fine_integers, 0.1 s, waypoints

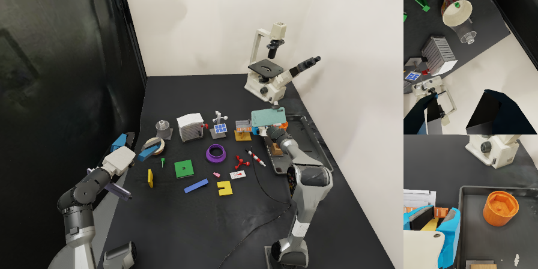R 612 -309 79, 78 4 -62, 5 -100 -1, 36. L 331 261 282, 88 -14 -45, 36 81 46, 103. Camera -112 -6 858, 66 1 -75, 1 -100 -1
61192,-30888,7884,-28029,-600,-13578,3599,33121,26117,28214,6992,19173,2449,10293

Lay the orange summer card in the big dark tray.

61165,-30961,7852,-27981,-450,-13471,2690,33034,25901,27359,6973,19380,2021,10352
